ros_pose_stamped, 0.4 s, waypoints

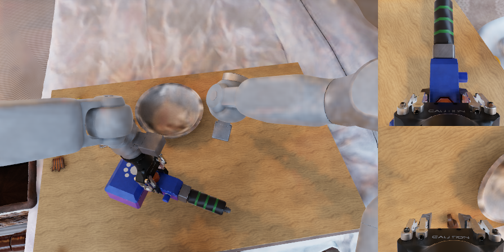R 639 -124 193, 52 -10 -85, 27 96 6, 47. L 385 64 191, -12 -31 -94, -93 37 0, 42. Camera 86 -6 977, 53 0 -85, 0 -100 0
right_pose: {position: {x: 0.6388, y: -0.1237, z: 0.1933}, orientation: {x: 0.136, y: 0.951, z: -0.011, w: 0.277}}
right_gripper: {position: 0.0469}
left_pose: {position: {x: 0.3854, y: 0.0637, z: 0.1906}, orientation: {x: 0.555, y: -0.815, z: 0.093, w: 0.140}}
left_gripper: {position: 0.0420}

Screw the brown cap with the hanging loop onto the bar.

right_pose: {position: {x: 0.7363, y: -0.1340, z: 0.1273}, orientation: {x: -0.034, y: 0.921, z: 0.017, w: 0.389}}
right_gripper: {position: 0.0481}
left_pose: {position: {x: 0.3851, y: 0.0640, z: 0.1904}, orientation: {x: 0.556, y: -0.814, z: 0.093, w: 0.139}}
left_gripper: {position: 0.0278}
